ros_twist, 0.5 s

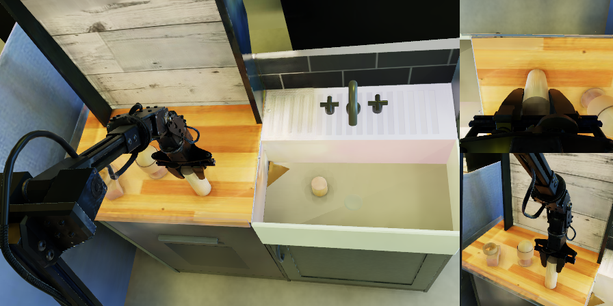R 300 29 168, 0 1 -100, -4 100 1, 29. Camera 7 -250 803, 44 29 -85, 16 -96 -24

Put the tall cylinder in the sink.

twist: {linear: {x: -0.005, y: 0.000, z: 0.059}, angular: {x: 0.00, y: 0.01, z: 0.00}}
gripper: {position: 0.000}
